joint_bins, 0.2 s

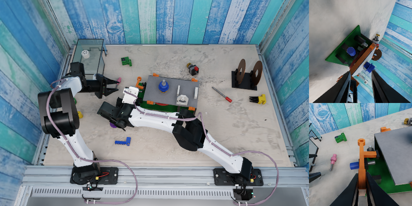R joints 69 146 125 -43 65 72, 341 154 106, 91 -15 -38, -23 -96 -17, 10. L joints 11 104 65 -30 58 -53, 391 239 112, 35 -80 -49, 63 -18 75, 31. Camera -177 29 949, 49 2 -87, 2 -100 -2

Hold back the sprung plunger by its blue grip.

128 129 132 126 127 128 0 126 137 127 140 130 120 91
